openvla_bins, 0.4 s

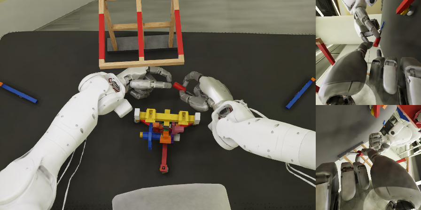R 75 -50 967, -73 -4 69, -41 83 -38, 13, tips -45 -81 193, -43 -99 194, -28 -73 100, -8 -77 94, 10 -85 84. L 33 -65 963, 96 27 7, 6 -46 88, 25, tips -48 76 193, -47 108 191, -28 77 99, -7 79 94, 11 85 83. Camera 1015, 0 -32 -95

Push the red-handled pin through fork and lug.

128 128 128 128 128 128 0 128 128 128 128 128 128 128 128 128 128 128 128 128 128 128 134 129 129 128 128 128 73 128 128 128 128 128 128 128 128 128 128 128 128 128 128 128
